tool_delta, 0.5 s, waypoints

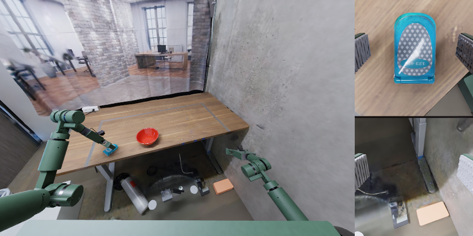R 428 745 562, 1 66 75, 100 1 -2, 85. L -457 626 504, 17 94 30, 87 0 -49, 84. Base. Camera 676, 0 61 79, 100 0 0

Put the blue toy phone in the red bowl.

R500500500 L488501527500500501501 B500500500
